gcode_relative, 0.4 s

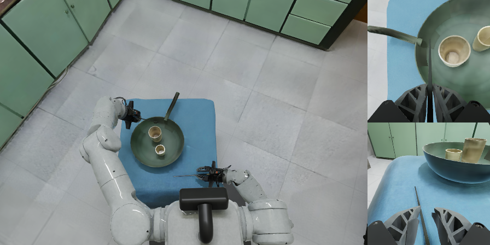R 258 -19 56, 20 90 -38, 98 -22 0, 22. L 539 300 212, 16 -37 -91, -97 13 -22, 5. Camera 9 39 1412, 38 1 -92, -2 -100 -2

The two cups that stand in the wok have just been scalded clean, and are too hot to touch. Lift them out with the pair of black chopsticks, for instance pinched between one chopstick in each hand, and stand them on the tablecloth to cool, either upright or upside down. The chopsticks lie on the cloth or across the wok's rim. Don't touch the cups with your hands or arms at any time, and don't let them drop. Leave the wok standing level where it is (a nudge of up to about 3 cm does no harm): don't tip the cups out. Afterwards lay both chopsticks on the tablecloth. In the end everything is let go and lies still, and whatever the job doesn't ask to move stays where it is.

T1 G91 G1 X-1.8 Y-0.8 Z-15.9 A-0.4 B-0.1 C-0.4 S23.4
T2 G91 G1 X-0.2 Y0.3 Z0.3 A0.1 B-0.1 C-0.1 S0.0
